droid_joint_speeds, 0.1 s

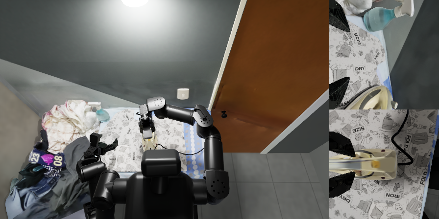R joints -91 -5 94 -75 6 -30 83, 410 97 130, 0 0 -100, -17 98 0, 36. L joints 20 12 31 -154 -6 72 -50, 383 338 130, 80 -21 -56, -26 -97 -1, 95. Camera -139 -36 1332, 51 2 -86, 1 -100 -2

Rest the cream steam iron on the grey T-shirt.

[0.03, 0.00, 0.02, -0.01, 0.03, 0.01, -0.03, 1.00, 0.00, 0.00, 0.00, 0.00, 0.00, 0.00, 0.00, 0.00]
